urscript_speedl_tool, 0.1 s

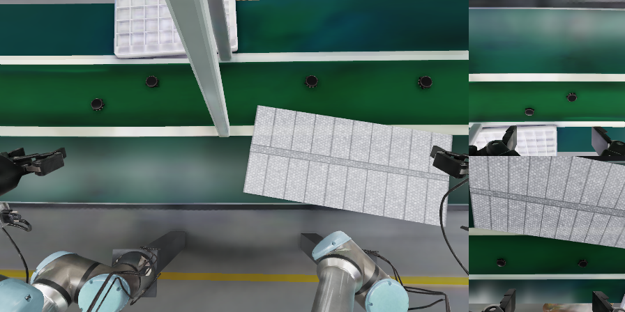R 445 564 81, 1 87 50, -100 -1 3, 88. L -443 577 84, -1 89 45, -100 -1 0, 88. Camera 993, -3 99 13, 100 3 0

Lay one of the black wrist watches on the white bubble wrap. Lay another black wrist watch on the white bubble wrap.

speedl(in_tool([-0.051, 0.083, 0.220, 0.00, 0.10, 0.00]), a=5) # right
rq_move(0) # right
speedl(in_tool([-0.072, -0.042, 0.209, 0.00, 0.07, 0.00]), a=5) # left
rq_move(0) # left
